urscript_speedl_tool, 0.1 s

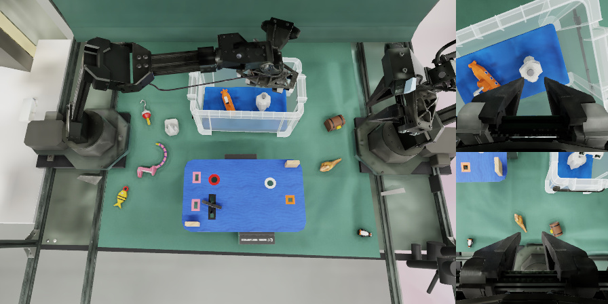R 304 562 268, -42 91 1, 1 0 100, 30. L 103 708 426, 14 95 26, 94 -4 -35, 27. Camera 873, -1 95 30, 100 1 0

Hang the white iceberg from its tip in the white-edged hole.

speedl(in_tool([0.000, 0.000, 0.000, 0.00, 0.00, 0.00]), a=5) # right
rq_move(153) # right
speedl(in_tool([0.003, -0.005, 0.001, 0.00, 0.00, 0.00]), a=5) # left
rq_move(165) # left
